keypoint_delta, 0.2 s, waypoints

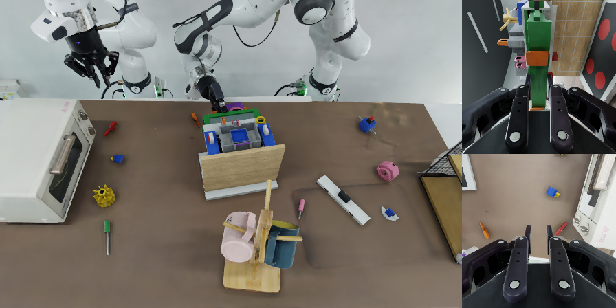R -341 538 621, 0 100 0, -99 0 -14, 22. L -5 718 686, 43 0 -90, 0 100 0, 24. Camera 884, 2 81 58, 100 -2 0

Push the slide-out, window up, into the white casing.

R500500500504500501496500499 L500501499500515501500485501
